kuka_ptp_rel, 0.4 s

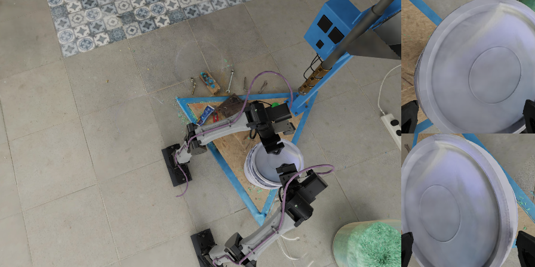R joints 22 113 133 -81 -15 27, 397 -20 312, 33 42 -85, 6 -90 -42, 89. L joints -6 108 128 -86 24 -7, 395 121 314, 32 -44 -84, -13 -90 43, 90. Camera 42 10 1262, 10 26 -96, 94 -35 0

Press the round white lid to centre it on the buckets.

R: PTP_REL {A1 -1.44, A2 2.89, A3 7.81, A4 -5.10, A5 -0.60, A6 -1.22}
R: GRIP(89.6)
L: PTP_REL {A1 1.54, A2 0.65, A3 3.54, A4 -2.17, A5 1.09, A6 1.45}
